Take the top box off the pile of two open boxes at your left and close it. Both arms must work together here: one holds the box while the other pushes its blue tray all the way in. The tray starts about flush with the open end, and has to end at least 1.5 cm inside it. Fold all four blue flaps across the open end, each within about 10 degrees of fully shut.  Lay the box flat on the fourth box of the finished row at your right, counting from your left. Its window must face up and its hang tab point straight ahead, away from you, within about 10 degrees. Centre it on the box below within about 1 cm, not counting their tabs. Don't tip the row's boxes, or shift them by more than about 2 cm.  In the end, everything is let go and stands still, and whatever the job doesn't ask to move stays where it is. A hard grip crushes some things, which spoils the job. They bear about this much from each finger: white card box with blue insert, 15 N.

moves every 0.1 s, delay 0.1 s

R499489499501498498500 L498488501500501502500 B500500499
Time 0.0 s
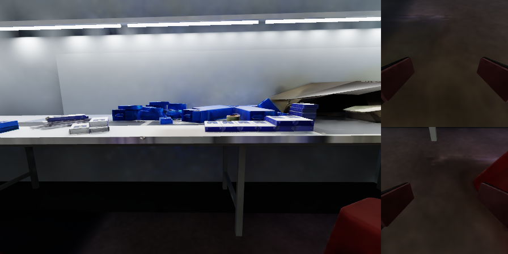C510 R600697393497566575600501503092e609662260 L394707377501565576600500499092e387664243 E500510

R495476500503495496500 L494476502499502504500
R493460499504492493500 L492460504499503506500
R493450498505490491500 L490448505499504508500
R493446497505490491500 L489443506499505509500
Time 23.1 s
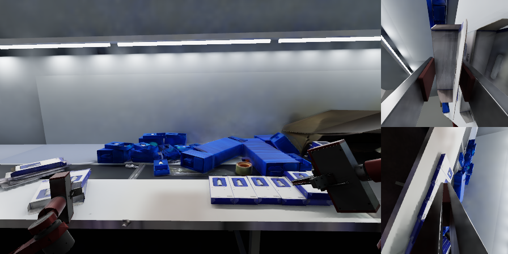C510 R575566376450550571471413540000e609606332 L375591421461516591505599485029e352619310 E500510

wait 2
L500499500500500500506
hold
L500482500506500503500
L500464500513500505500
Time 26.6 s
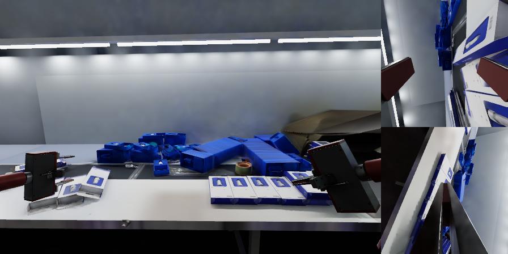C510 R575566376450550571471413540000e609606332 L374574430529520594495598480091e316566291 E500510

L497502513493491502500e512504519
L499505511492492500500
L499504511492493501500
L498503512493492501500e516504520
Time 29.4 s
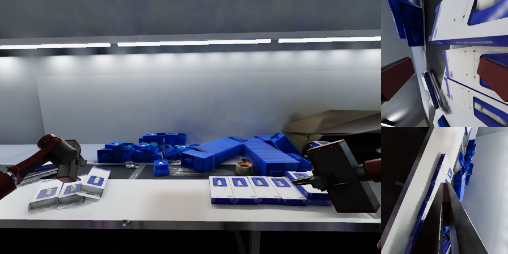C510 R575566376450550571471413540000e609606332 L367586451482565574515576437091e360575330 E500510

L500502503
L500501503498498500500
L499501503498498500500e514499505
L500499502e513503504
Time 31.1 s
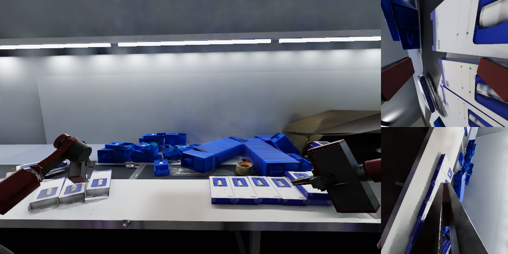C510 R575566376450550571471413540000e609606332 L374590455480568571518574435091e373577335 E500510

L510499504
L510499504
L505496502e511501502
L501493500e509501502
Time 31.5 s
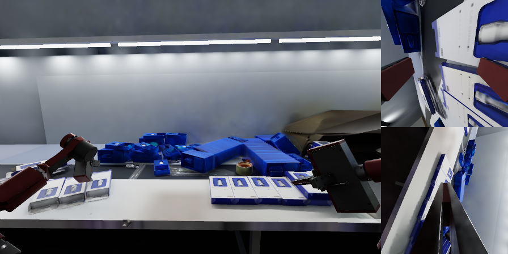C510 R575566376450550571471413540000e609606332 L378589457480567571518574435091e377575336 E500510

L503488500
L505482502
L508487499503499501500
L511494494506498502500
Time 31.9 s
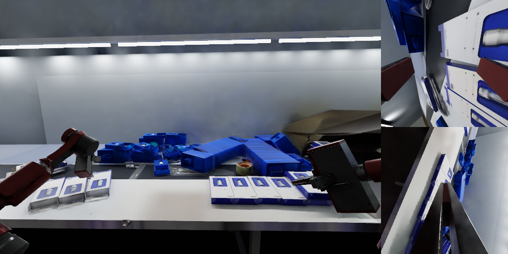C510 R575566376450550571471413540000e609606332 L380583457479566572519575437091e380575337 E500510

L512501492507497503500
L511500493507497503500e506527498
L507501496504498502500e508519499
L506501496503498501500
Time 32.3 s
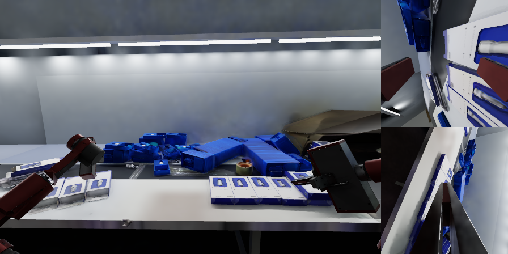C510 R575566376450550571471413540000e609606332 L384583454473558577517581444091e381583336 E500510

L508499495504498501500
L508500495505498501500
L507500496504499502500
L506500496504499502500
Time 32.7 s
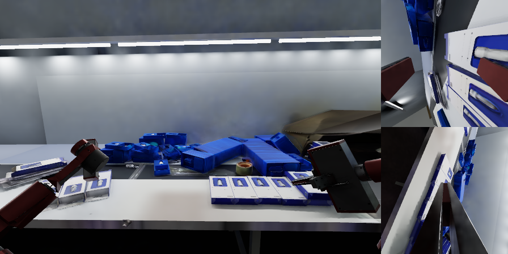C510 R575566376450550571471413540000e609606332 L387583453470553580517585450091e383589335 E500510

L506499496504498501500e509514498
L505500497503499501500e511512499
L504500498
L503501500502499501500
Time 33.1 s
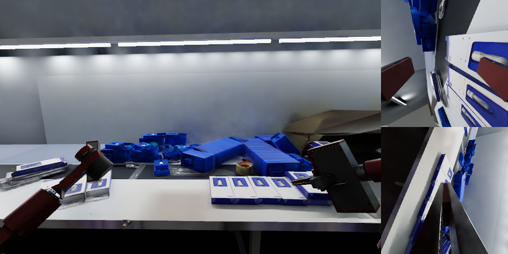C510 R575566376450550571471413540000e609606332 L390582451469549582517587454091e385593335 E500510

L504501501503498501500
L504503501
L503502501502499501500
L503501502
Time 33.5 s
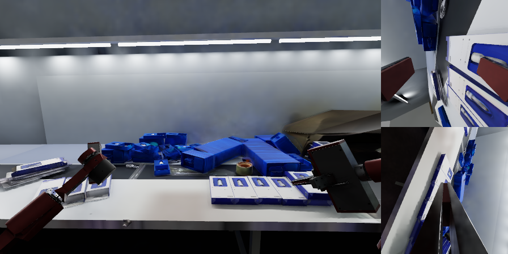C510 R575566376450550571471413540000e609606332 L391583452466546582517589458091e386595334 E500510

L503501501502499501500
L503501501503499501500e508508499
L503502501e509508498
L504502501502499500500
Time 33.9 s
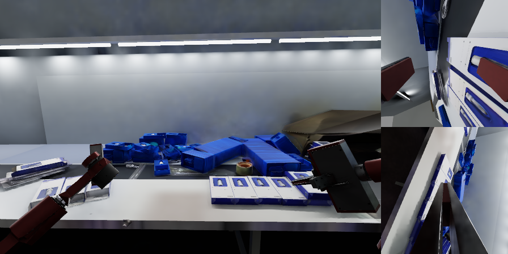C510 R575566376450550571471413540000e609606332 L392584452465543583516590460091e388597334 E500510

L503501501502499501500
L503501501502499501500
L503501501502499501500
L503501501502499501500
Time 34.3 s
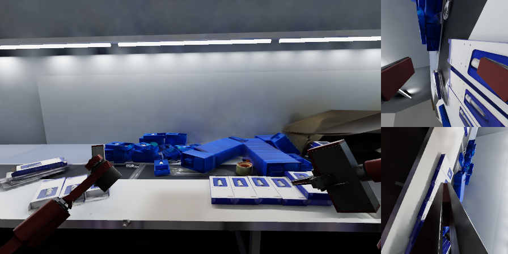C510 R575566376450550571471413540000e609606332 L393584453463540584515592463091e389599334 E500510

L502501501
hold
hold
hold
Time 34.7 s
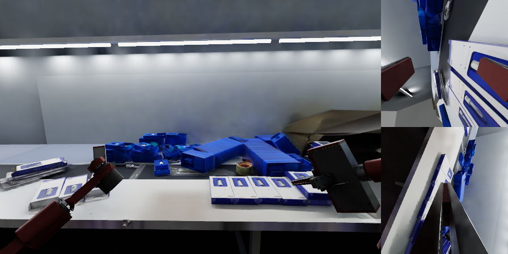C510 R575566376450550571471413540000e609606332 L394584453462538584515592465091e390600334 E500510

hold
L499501500
L498502499501500500500
L498502499
L498502499500501500500
L497502498
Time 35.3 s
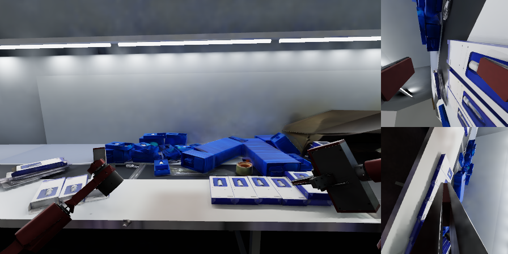C510 R575566376450550571471413540000e609606332 L394585453463538585515593465091e390601333 E500510

L497502498
L498502499500501500500
L498502499
L497503498500501500500
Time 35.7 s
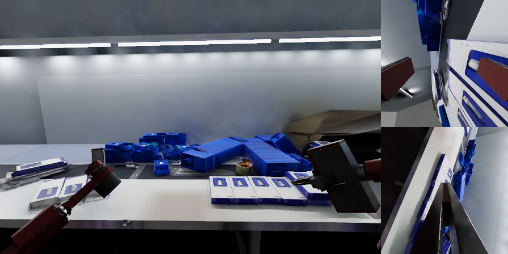C510 R575566376450550571471413540000e609606332 L393586452464538585514593465091e388603332 E500510

L498502498
L498502499500501500500
L498502499
L497503499500501500500
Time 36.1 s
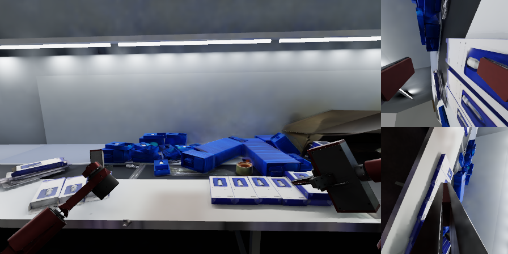C510 R575566376450550571471413540000e609606332 L392587451465537586514593465091e387604331 E500510

L497503499
L497502498500501500500e500507497
L498502498e500507497
L498503499501501500500
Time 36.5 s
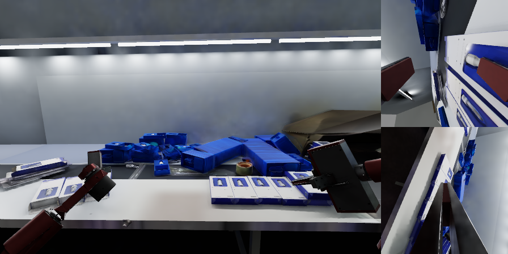C510 R575566376450550571471413540000e609606332 L390588451466538586514593465091e385606330 E500510

L498502499
L498503499
L500500500
L500500500
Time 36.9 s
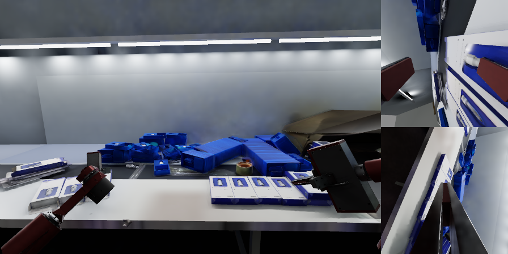C510 R575566376450550571471413540000e609606332 L391588451467536587513593466091e385607330 E500510

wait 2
L501500499
L503501497
L505501493
L507501489
L508501488
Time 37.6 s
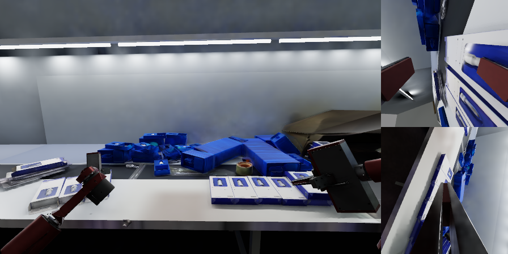C510 R575566376450550571471413540000e609606332 L391588448466536587513593466091e385609329 E500510

L507501490
L506501490
L507500489
L507501488
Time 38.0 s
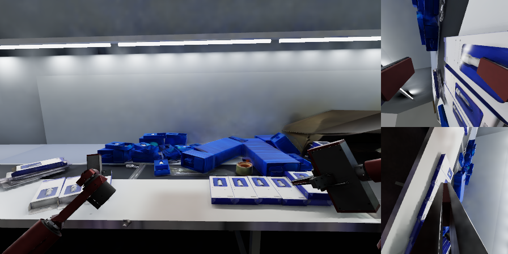C510 R575566376450550571471413540000e609606332 L394588444466536587513593467091e386611328 E500510

L507501487
L505501491
L505501492
L505500491
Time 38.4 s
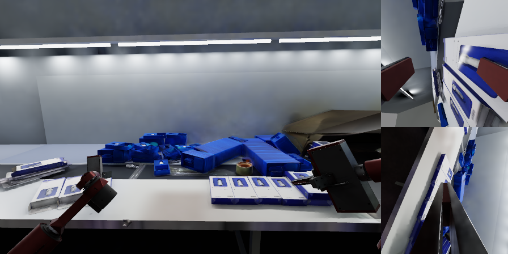C510 R575566376450550571471413540000e609606332 L397588440466536587513593467091e387613327 E500510

L506501491
L505500492
L505500492
L504500493
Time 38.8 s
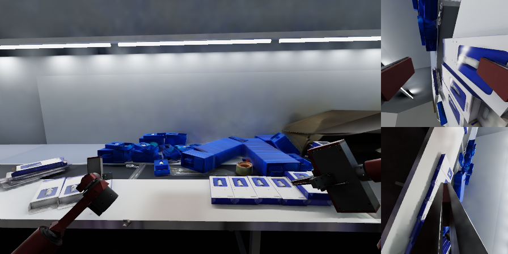C510 R575566376450550571471413540000e609606332 L399588436466536587513593466091e387615327 E500510

L503501495
L503501495
L503500495
L502500495
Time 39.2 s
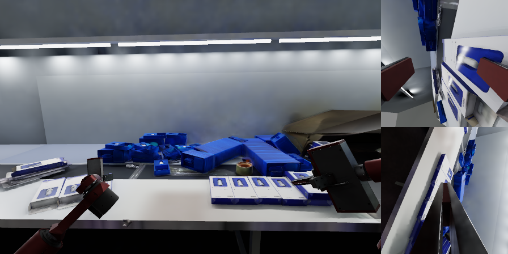C510 R575566376450550571471413540000e609606332 L400588434466536587513593467091e388616326 E500510

L502500495
L502501496
L502500497
L502500497
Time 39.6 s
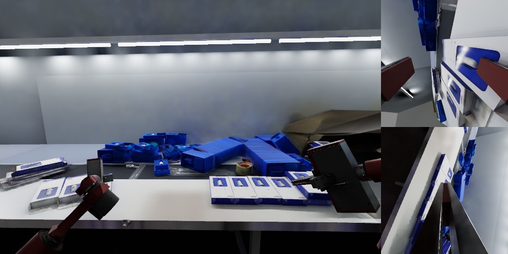C510 R575566376450550571471413540000e609606332 L401588432466536587513593467091e388617326 E500510

L502500496
L502500496
L501501497
L501501497
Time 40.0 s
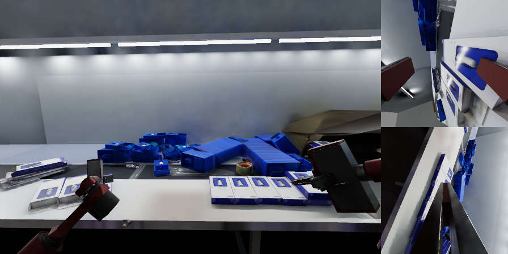C510 R575566376450550571471413540000e609606332 L402588430466536587513593467091e389617326 E500510

L502500497
L502500497
L502500497
L502500497
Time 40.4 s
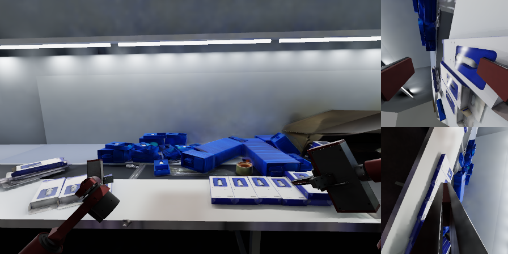C510 R575566376450550571471413540000e609606332 L403588429466536587513593467091e389618325 E500510

L501500497
hold
hold
hold
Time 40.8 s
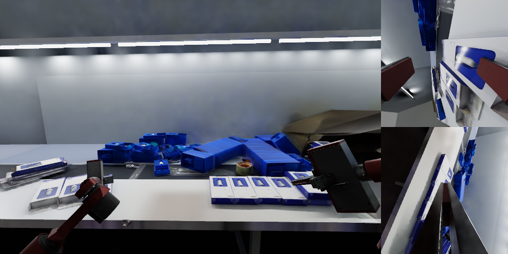C510 R575566376450550571471413540000e609606332 L403588428467536587513593467091e389618325 E500510

hold
L499497503
L498493506
L495495509
L494498510499500499500
L494499509498500499500
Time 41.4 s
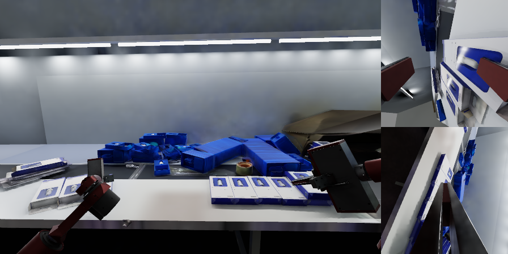C510 R575566376450550571471413540000e609606332 L402588431467537587514593465091e389616326 E500510

L494499509
L495499508498500500500
L495499507
L496499506
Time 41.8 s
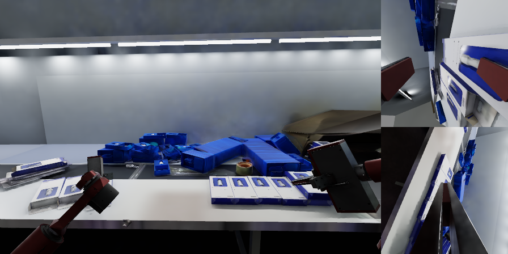C510 R575566376450550571471413540000e609606332 L400588434467540586514592463091e389614327 E500510

L497500506499499500500
L496499505
L497498505
L498499504499500499500
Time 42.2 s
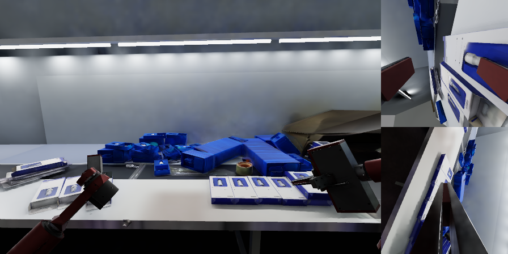C510 R575566376450550571471413540000e609606332 L398588437466541585514591462091e388612328 E500510

L498499504
L498499504
L498500503
L498499503
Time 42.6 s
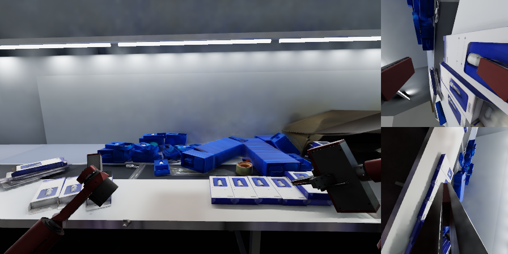C510 R575566376450550571471413540000e609606332 L397588438466542584515591461091e388610329 E500510

L498499502
L499500502
L499501502
L499502503
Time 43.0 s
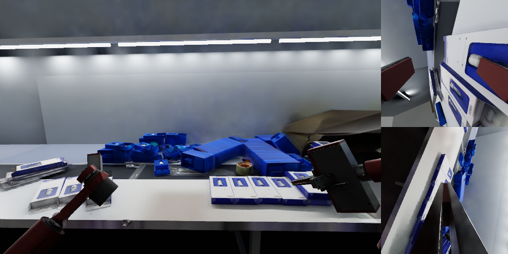C510 R575566376450550571471413540000e609606332 L397589439466542584515591461091e388610329 E500510

L499502503
L499501503
hold
L500502500
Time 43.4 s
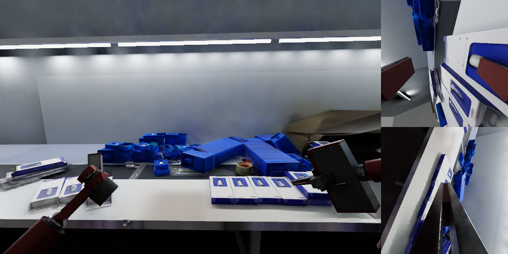C510 R575566376450550571471413540000e609606332 L397589440466541585515591461091e388610329 E500510

L500503500
hold
hold
hold
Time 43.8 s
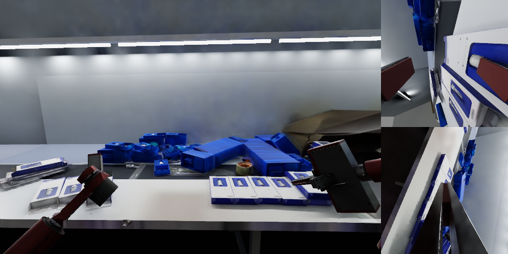C510 R575566376450550571471413540000e609606332 L397589440467541585515591462091e388611329 E500510

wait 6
L501500496
L503500493
L504501490
L505500487
L505501486
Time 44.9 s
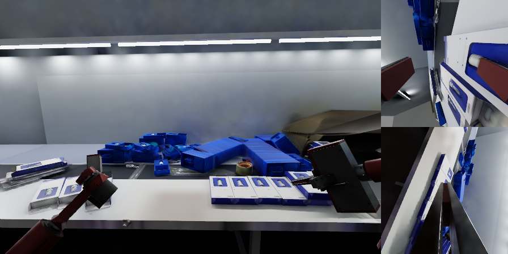C510 R575566376450550571471413540000e609606332 L397589437466541585515591462091e388612328 E500510

L504501491
L504500492
L504500490
L504501490
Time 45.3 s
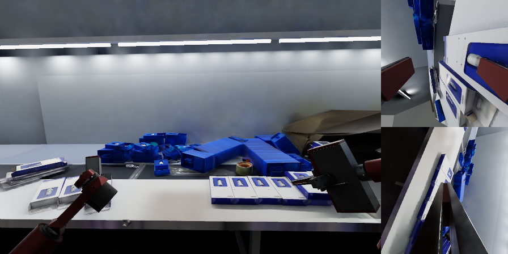C510 R575566376450550571471413540000e609606332 L399589433466541585515591462091e388614327 E500510

L503501491
L503501492
L503501492
L503500494
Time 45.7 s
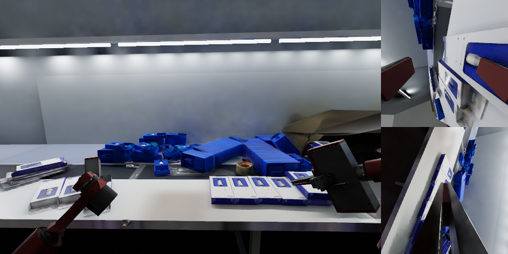C510 R575566376450550571471413540000e609606332 L400589429466541585515591462091e389615327 E500510

L502500495
L502500495
L502501495
L502501495
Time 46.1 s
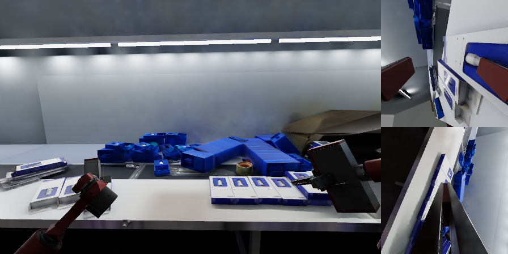C510 R575566376450550571471413540000e609606332 L401589427466541585515591462091e389616326 E500510

L502500496
L501500496
L501500496
L502501497
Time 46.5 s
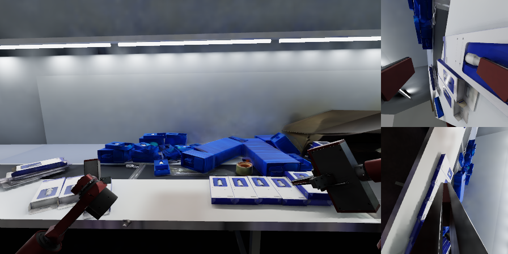C510 R575566376450550571471413540000e609606332 L402589425466541585515591462091e390617326 E500510

L502501497
L501500497
L501500496
L501500496
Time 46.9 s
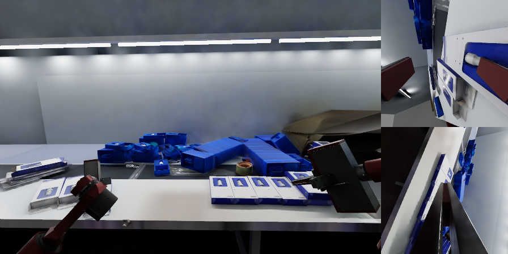C510 R575566376450550571471413540000e609606332 L402589424466541585515591462091e390617326 E500510

L501501497
L502501497
L502500497
L501500497
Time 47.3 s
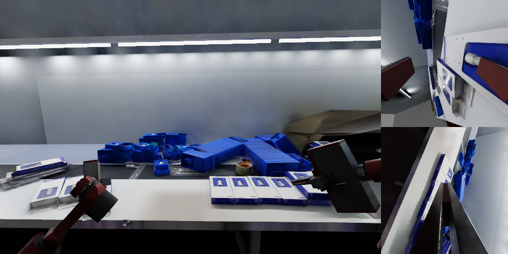C510 R575566376450550571471413540000e609606332 L403589422466541585515591462091e390618325 E500510

hold
hold
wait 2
L502500495
L504500490
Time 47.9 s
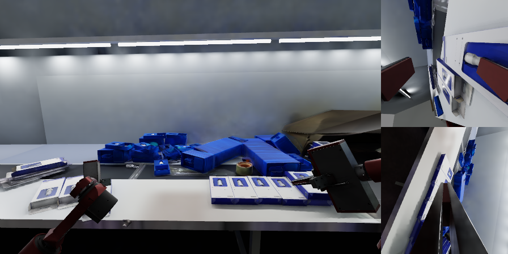C510 R575566376450550571471413540000e609606332 L403589422466541585515591462091e390618325 E500510

L505501488
L505501487
L505501486
L504500488
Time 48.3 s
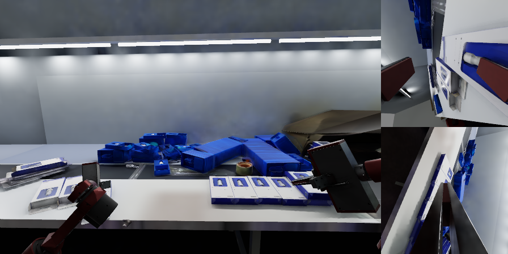C510 R575566376450550571471413540000e609606332 L405589416466541585515591462091e391620324 E500510

L504500489
L505501488
L505501487
L504501488
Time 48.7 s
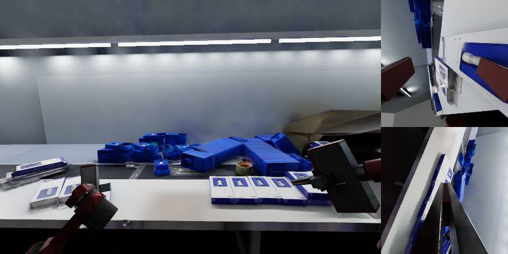C510 R575566376450550571471413540000e609606332 L407589411466541585515591462091e393621324 E500510

L503501492
L503501493
L503500492
L503500492
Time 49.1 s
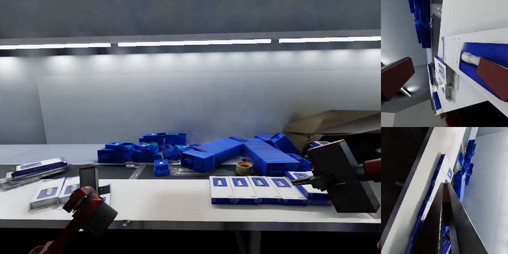C510 R575566376450550571471413540000e609606332 L409589408466541585515591462091e394622323 E500510

L503501493
L503501493
L502501494
L502501495
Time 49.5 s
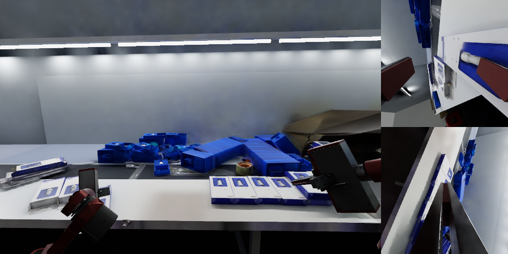C510 R575566376450550571471413540000e609606332 L410589405466541585515591462091e395623323 E500510

L502501495
L501500496
L501500496
L501501496
